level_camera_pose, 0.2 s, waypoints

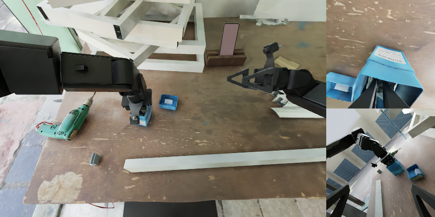R 227 350 308, -100 1 0, 1 71 70, 99. L -89 496 282, 9 100 -3, -100 8 -3, 9. Base. Camera 560, -1 86 51, 100 2 0
R557587327400501500501571570099 L478624320509600497400508497009 B500500500

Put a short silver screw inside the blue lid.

R557587327400501500501571570100 L478625320509600497400509497009
